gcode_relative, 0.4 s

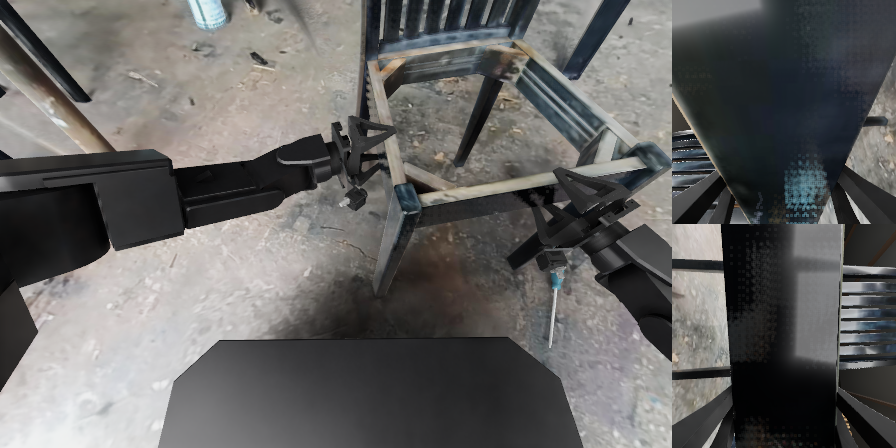R 499 -295 381, 89 46 2, -1 -3 100, 64. L 599 -51 381, 30 -96 -2, 1 2 -100, 64. Base. Camera 218 27 768, 50 2 -86, -1 -100 -3

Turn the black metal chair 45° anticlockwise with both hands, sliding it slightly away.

T1 G91 G1 X35.1 Y-42.7 Z0.1 A-0.4 B-0.1 C11.8 S22.7
T2 G91 G1 X-15.7 Y-27.8 Z0.0 A0.0 B-0.2 C11.9 S22.8
